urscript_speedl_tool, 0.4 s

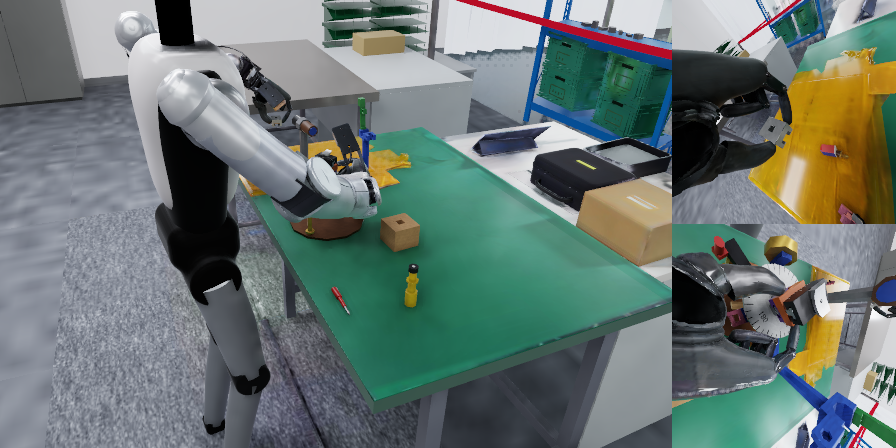R -6 602 1315, -76 31 57, 60 0 80, 40, tips 75 130 70, 41 141 146, 26 99 68, 2 107 72, -20 113 68. L -186 589 1644, 1 99 -10, -98 -1 -21, 29, tips 50 -125 89, 6 -131 147, -8 -97 68, -29 -99 69, -49 -97 67. Camera 768, 0 51 86, 100 0 0

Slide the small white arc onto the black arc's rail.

speedl(in_tool([0.000, 0.000, 0.000, 0.00, 0.00, 0.00]), a=5) # right
rq_move(255) # right
set_thumb([0.000, 0.000, 0.000]) # right
set_index([0.000, 0.000, 0.000]) # right
set_middle([0.000, 0.000, 0.000]) # right
set_ring([0.000, 0.000, 0.000]) # right
set_little([0.000, 0.000, 0.000]) # right
speedl(in_tool([0.090, -0.042, -0.168, -0.01, -0.26, 0.61]), a=5) # left
rq_move(255) # left
set_thumb([0.000, 0.000, 0.000]) # left
set_index([0.000, 0.000, 0.000]) # left
set_middle([0.000, 0.000, 0.000]) # left
set_ring([0.000, 0.000, 0.000]) # left
set_little([0.000, 0.000, 0.000]) # left
